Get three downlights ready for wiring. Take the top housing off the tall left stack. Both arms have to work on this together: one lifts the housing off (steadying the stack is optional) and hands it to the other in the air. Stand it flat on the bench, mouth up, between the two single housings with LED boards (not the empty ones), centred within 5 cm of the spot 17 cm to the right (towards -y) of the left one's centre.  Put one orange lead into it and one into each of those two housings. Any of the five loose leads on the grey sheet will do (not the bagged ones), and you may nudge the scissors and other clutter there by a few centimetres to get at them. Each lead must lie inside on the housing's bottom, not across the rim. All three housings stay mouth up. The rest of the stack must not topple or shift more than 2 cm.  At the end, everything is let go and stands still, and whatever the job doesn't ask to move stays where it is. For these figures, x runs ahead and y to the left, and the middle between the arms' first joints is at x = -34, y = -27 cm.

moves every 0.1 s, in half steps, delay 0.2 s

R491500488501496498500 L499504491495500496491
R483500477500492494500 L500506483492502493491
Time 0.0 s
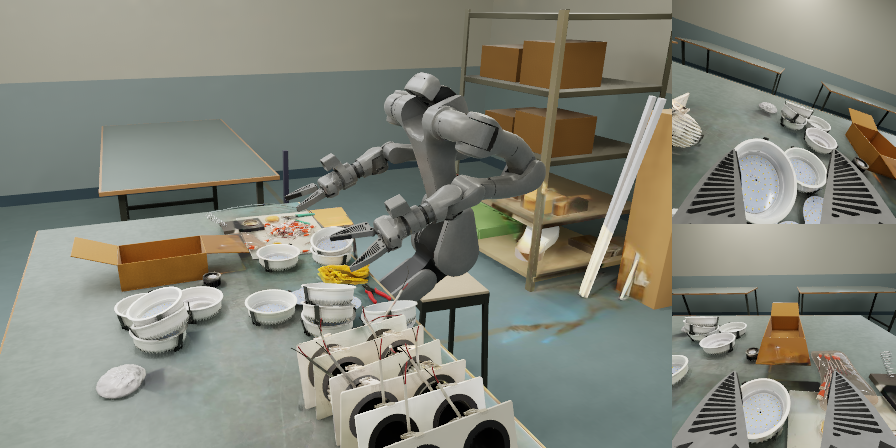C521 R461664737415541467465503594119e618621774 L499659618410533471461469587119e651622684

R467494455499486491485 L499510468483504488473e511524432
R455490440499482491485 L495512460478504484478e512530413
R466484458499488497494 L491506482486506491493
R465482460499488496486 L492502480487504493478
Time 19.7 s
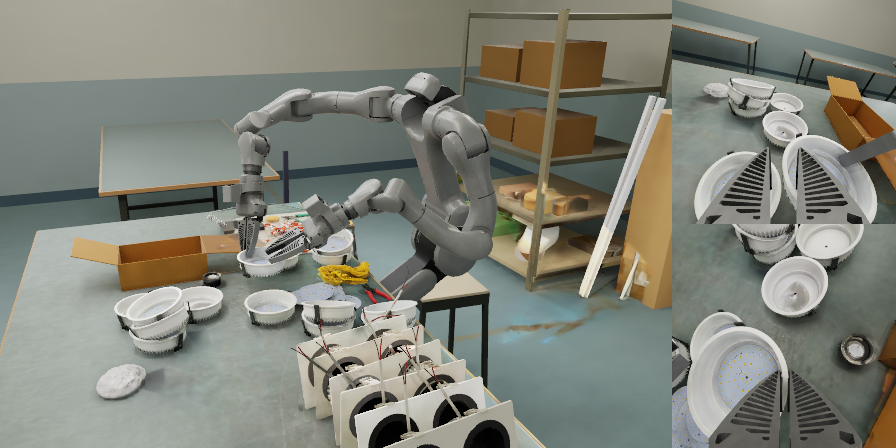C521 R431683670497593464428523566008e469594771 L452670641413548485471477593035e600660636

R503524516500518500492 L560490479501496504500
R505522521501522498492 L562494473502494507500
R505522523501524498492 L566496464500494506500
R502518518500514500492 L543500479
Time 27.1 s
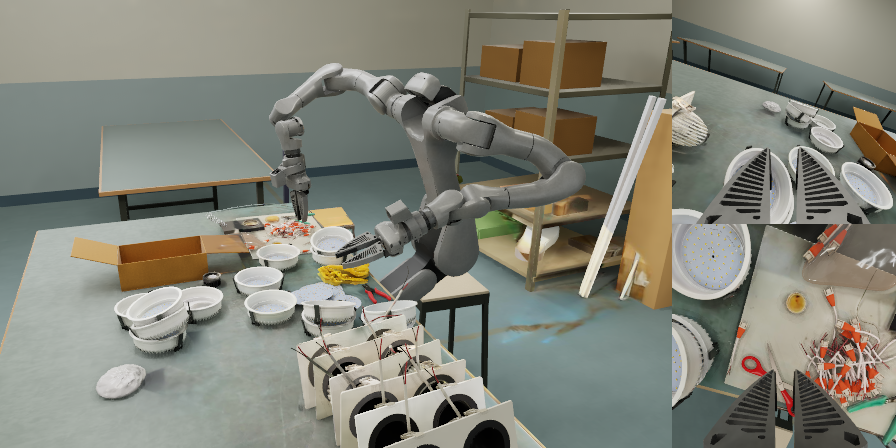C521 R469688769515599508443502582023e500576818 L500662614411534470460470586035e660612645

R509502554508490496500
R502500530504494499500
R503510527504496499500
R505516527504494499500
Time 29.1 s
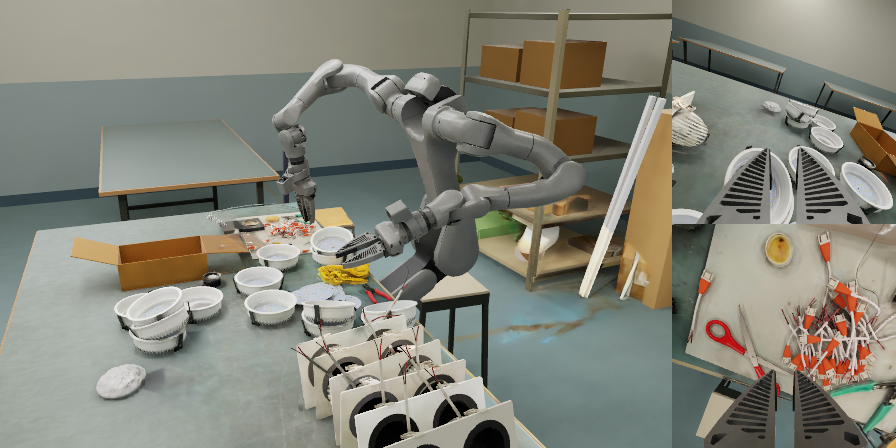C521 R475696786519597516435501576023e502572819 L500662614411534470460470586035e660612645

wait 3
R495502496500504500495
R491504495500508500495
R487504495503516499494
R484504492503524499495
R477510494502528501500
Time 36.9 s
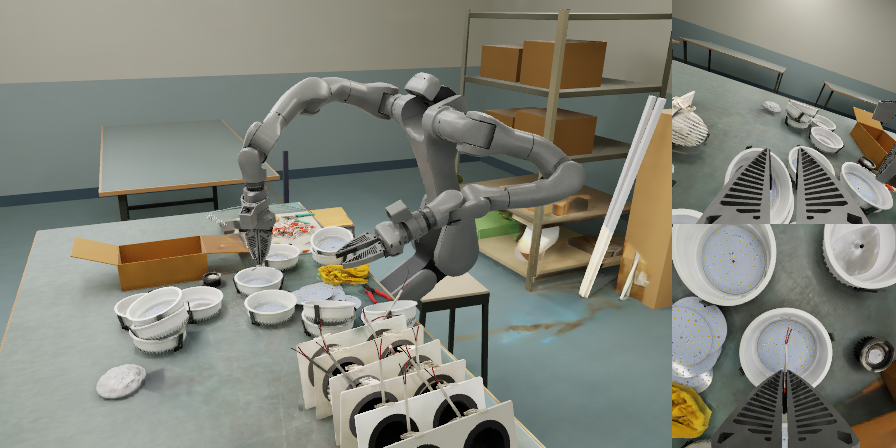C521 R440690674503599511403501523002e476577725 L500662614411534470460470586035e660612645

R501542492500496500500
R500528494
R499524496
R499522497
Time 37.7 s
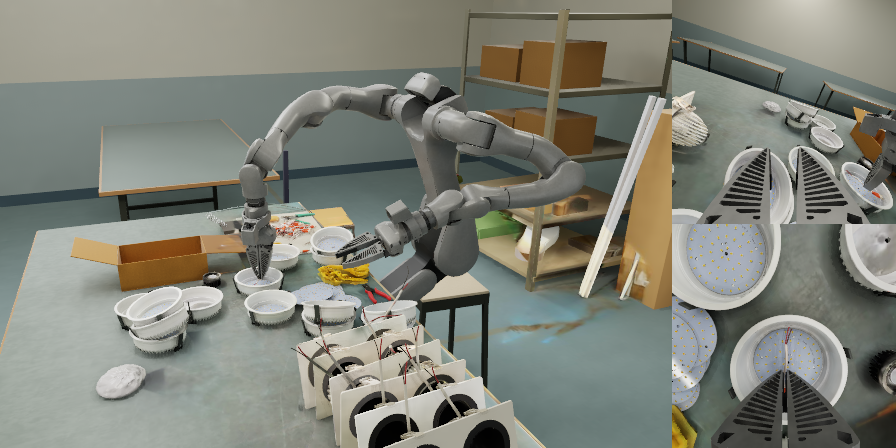C521 R440701672503599511402500521002e478585722 L500662614411534470460470586035e660612645

R498508499
R497510497
R497512497
R499510497
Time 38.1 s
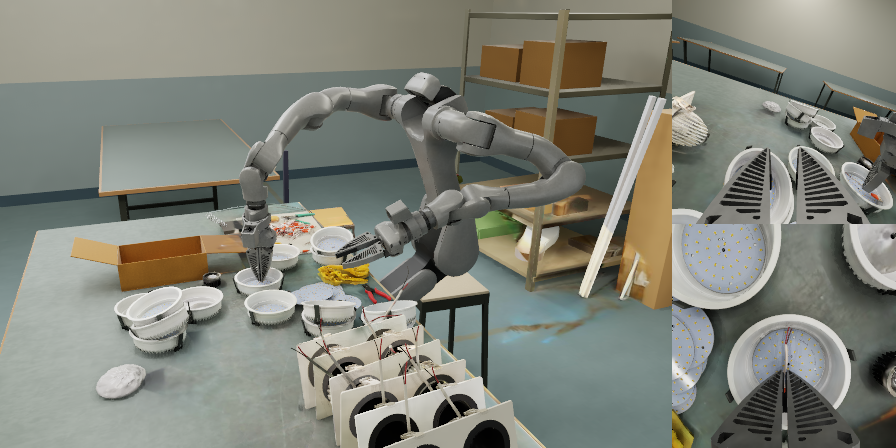C521 R440703672503599511402500521002e478587722 L500662614411534470460470586035e660612645

R499506497
R496502499
R494500498
R494500498
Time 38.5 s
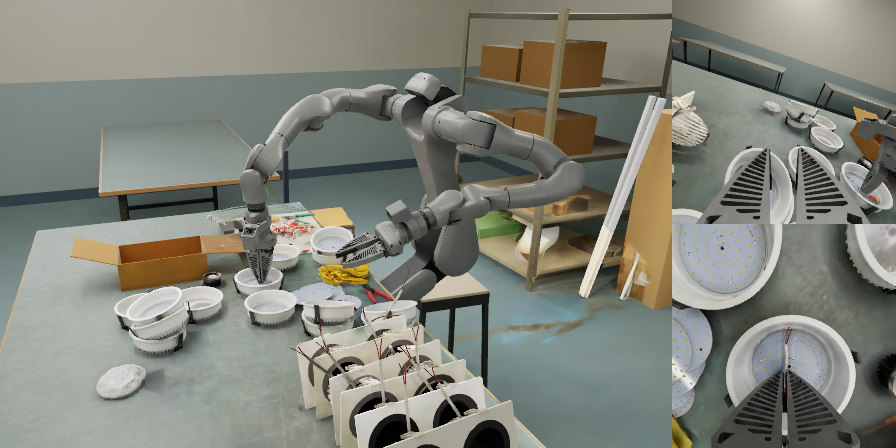C521 R441705672503599511402501521002e478588721 L500662614411534470460470586035e660612645

R496500499
hold
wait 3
R498500499500500500522
R498500499500500500522
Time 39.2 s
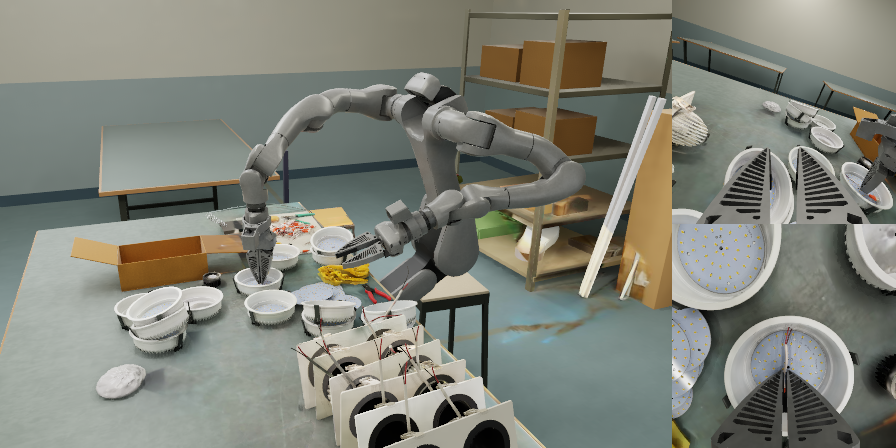C521 R440705672502599511402500520002e478588721 L500662614411534470460470586035e660612645

R500500500500500500513
hold
hold
hold
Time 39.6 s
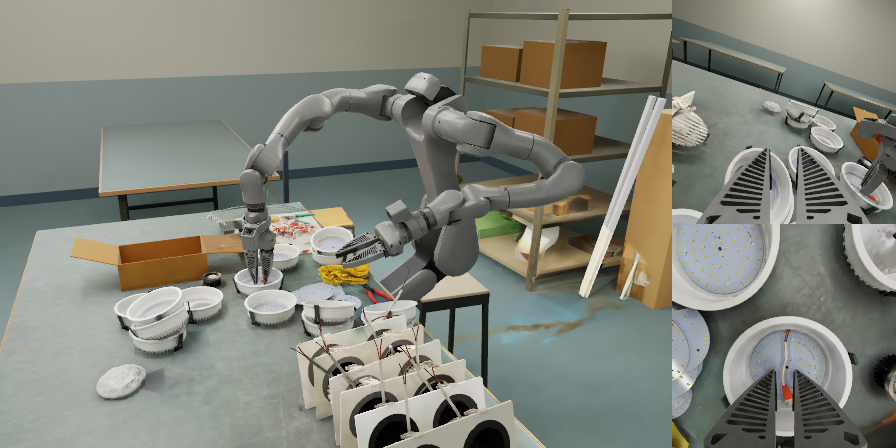C521 R440705672502599511402500520022e478588721 L500662614411534470460470586035e660612645

hold
R501486498
R501472498
R502452501
R504438501498504499500
R504434514500510500500
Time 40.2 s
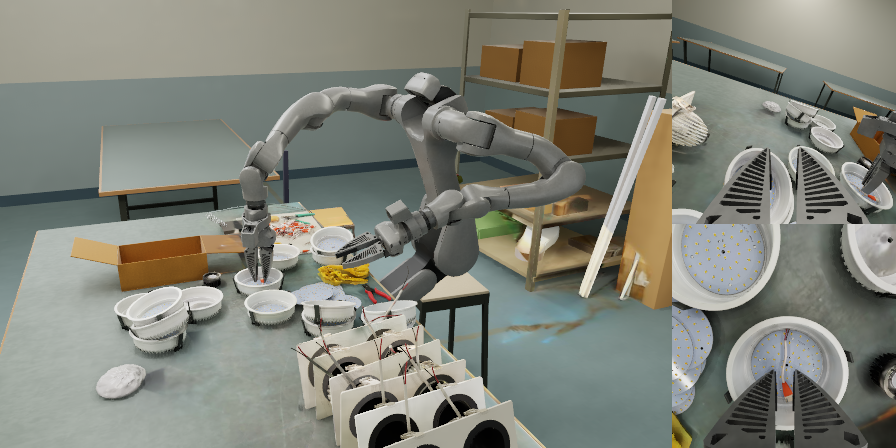C521 R440701671502599511402500520022e478585722 L500662614411534470460470586035e660612645

R505438527500514500500
R512456544500522500500
R517472559500530500500
R522486569502534501500
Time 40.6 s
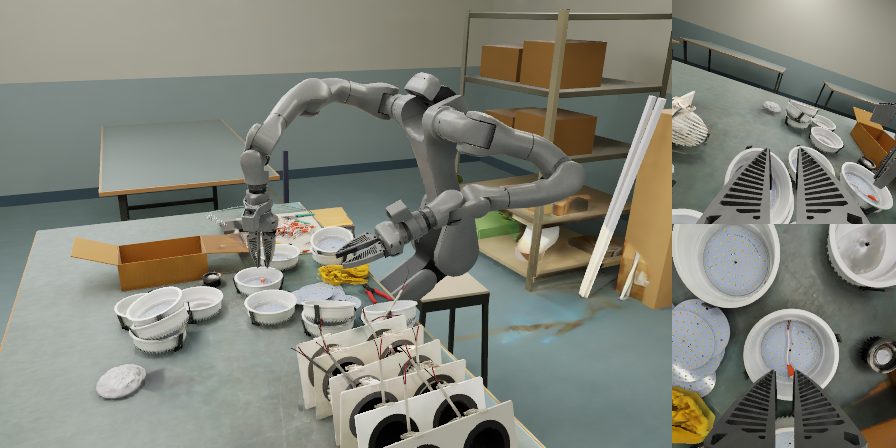C521 R443690675504599510404501528022e475576727 L500662614411534470460470586035e660612645

R522492571502536501500e485442573
R509494548499522502500e495446545
R506488538499520504500
R521492554499530502500
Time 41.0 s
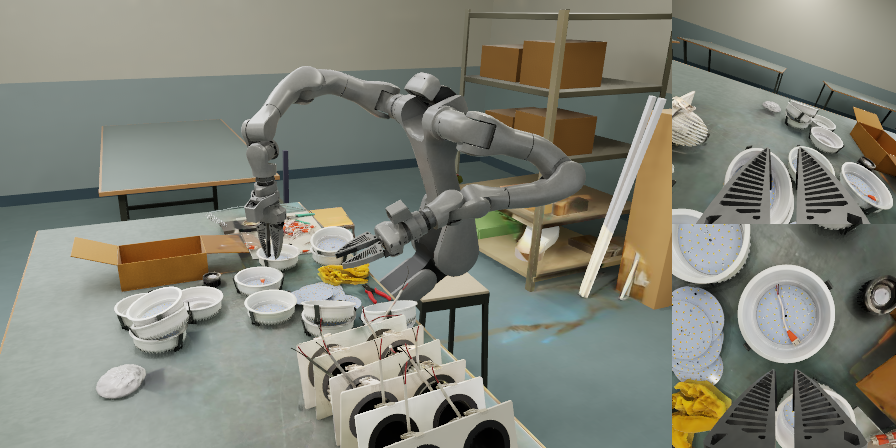C521 R448689688507599510413501549022e471568740 L500662614411534470460470586035e660612645

R513492543499522502500
R511492540497522501500
R521496554500532500500
R515494541500522500500
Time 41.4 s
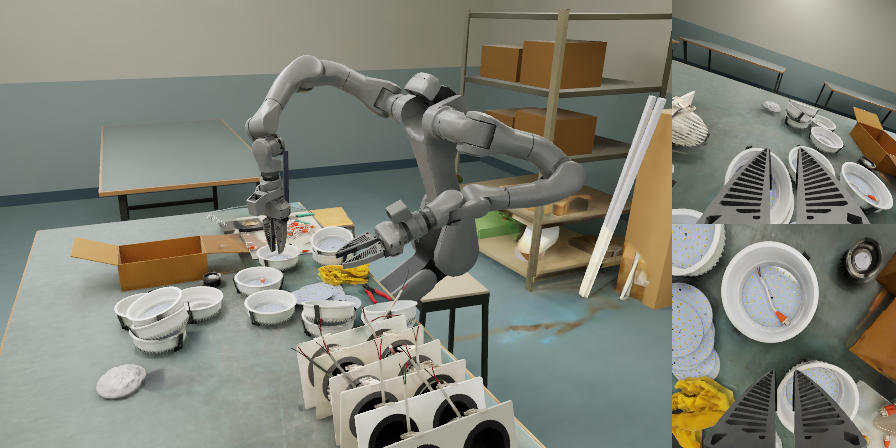C521 R452688697507599509422500563022e471560750 L500662614411534470460470586035e660612645

R514492539499522502500
R522496557499532502500
R516494539497522501500e508486556
R516494538498522499500e508494560
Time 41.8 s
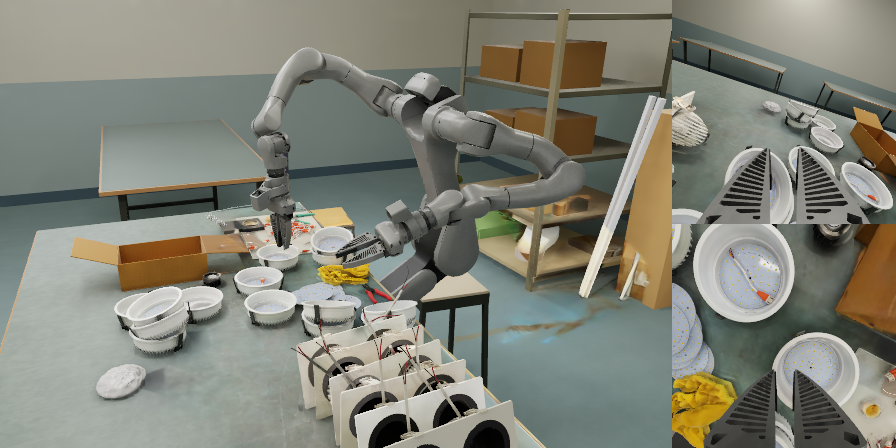C521 R457688707509599508436500577022e472554760 L500662614411534470460470586035e660612645

R524496553498532499500
R517496542500524500500
R516496538499520502500
R523502555499528502500e521508579
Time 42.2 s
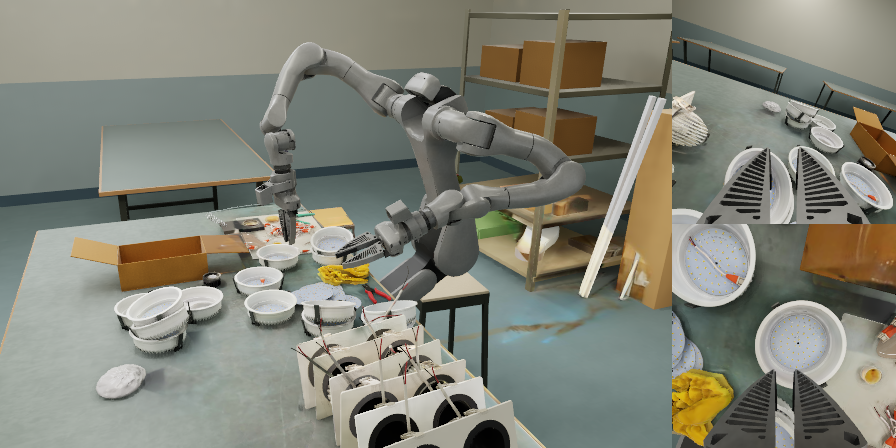C521 R461688717511599506451500587022e474552773 L500662614411534470460470586035e660612645

R520500541498522499500e516522576
R522506540496520499500
R524514553498520499500
R519512547500518500500e526532571
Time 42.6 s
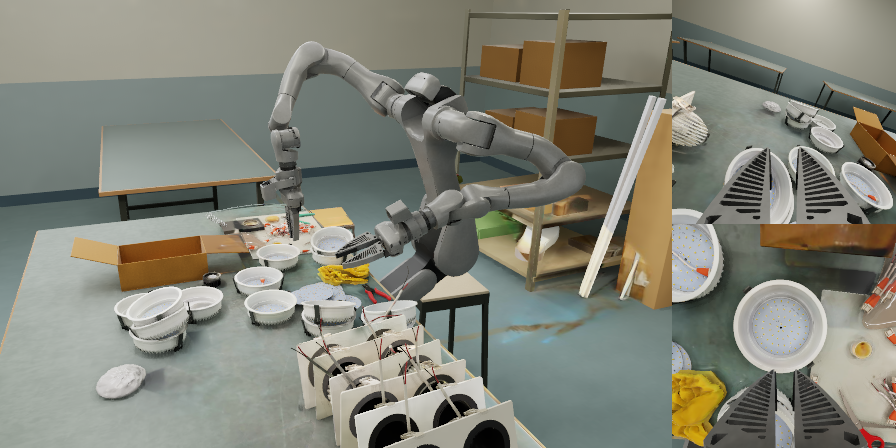C521 R465689726511599504465500594022e478553785 L500662614411534470460470586035e660612645

R515512537499514502500e525542566
R518518532498510499500
R517514529498508499500
R509510522499506502500e521526537
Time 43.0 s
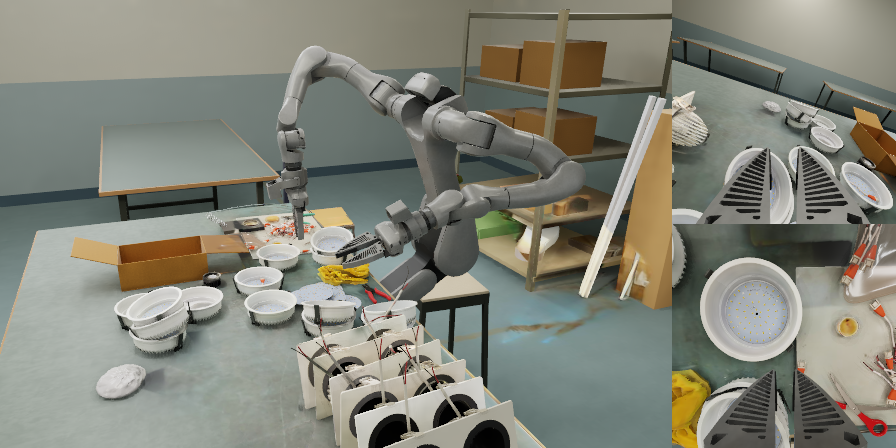C521 R470692736511599503476500597022e482558797 L500662614411534470460470586035e660612645

R505506515499504502500e518530534
R509508512
R507506511498504499500
R505506510
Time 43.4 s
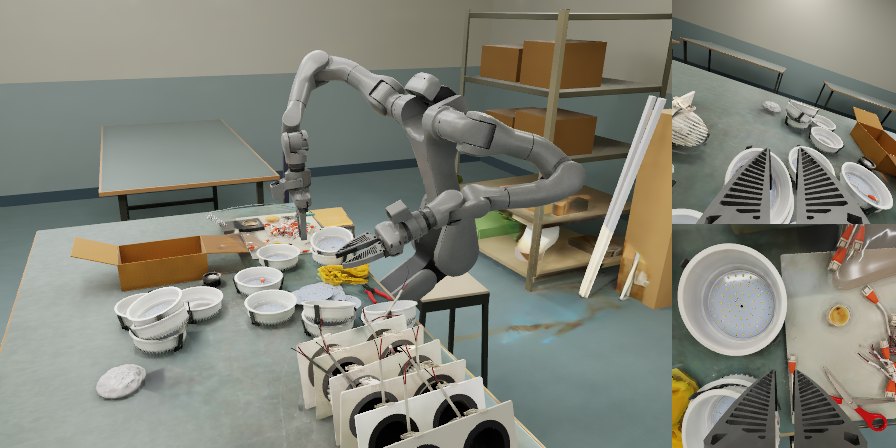C521 R472694740511599502480500598022e486562804 L500662614411534470460470586035e660612645

R500504506
R502502507
R504502508500502500500e509520516
R502504505e511522517
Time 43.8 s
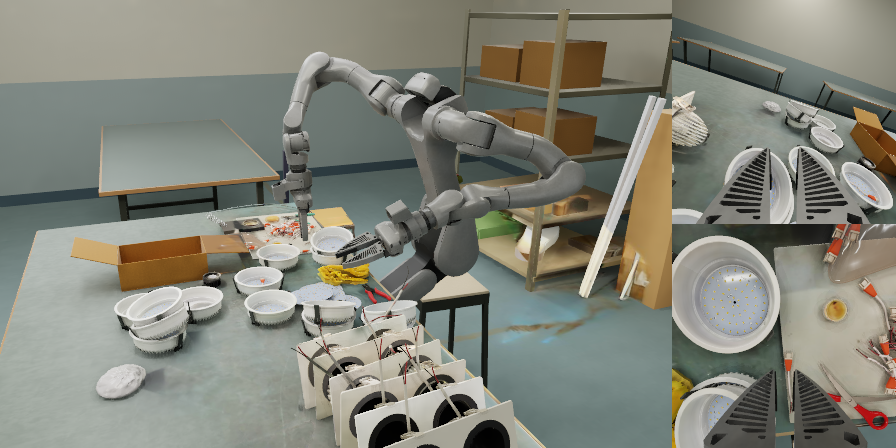C521 R473696742511599502482500598022e488564806 L500662614411534470460470586035e660612645

R506504502
R504500501
hold
hold
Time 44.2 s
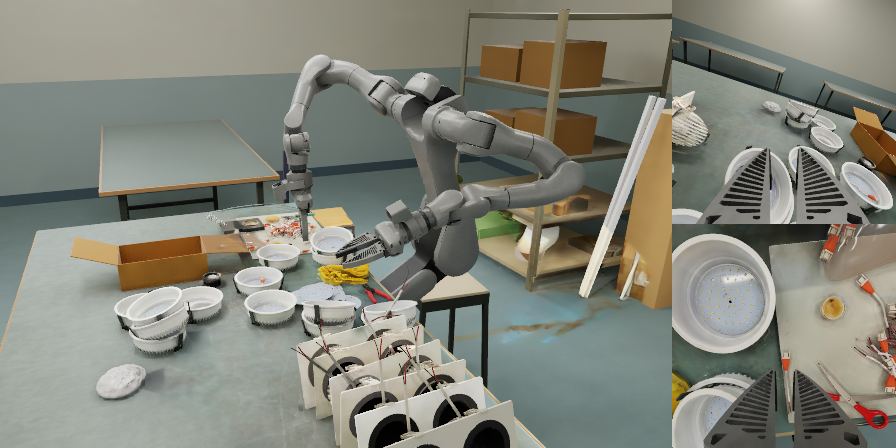C521 R473696743511599501483501599022e489567808 L500662614411534470460470586035e660612645

hold
R497512501
R494524500
R496534499
R496534501
R497528501
